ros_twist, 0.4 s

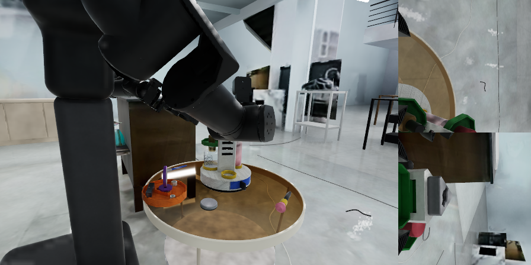R 435 -84 264, 38 91 -15, 92 -39 0, 77. L 376 94 239, 82 4 -57, 2 -100 -4, 78. Camera -2 -698 377, 44 87 -21, 89 -45 1

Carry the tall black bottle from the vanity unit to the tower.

right_twist: {linear: {x: 0.000, y: 0.000, z: 0.000}, angular: {x: 0.00, y: 0.00, z: 0.00}}
right_gripper: {position: 0.062}
left_twist: {linear: {x: 0.005, y: 0.120, z: 0.034}, angular: {x: 0.06, y: -0.02, z: 0.37}}
left_gripper: {position: 0.077}
